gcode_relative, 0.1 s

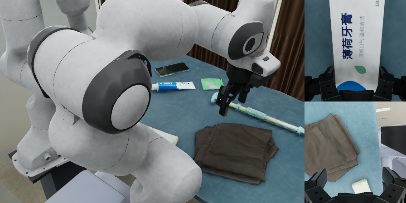R 326 -258 299, -4 2 -100, -100 5 4, 85. L 306 279 27, -2 10 -99, -49 -87 -8, 55. Camera -364 -608 922, 55 54 -63, 70 -72 0

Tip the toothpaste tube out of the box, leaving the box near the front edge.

T2 G91 G1 X0.0 Y0.0 Z0.0 A0.0 B0.0 C0.0 S54.6
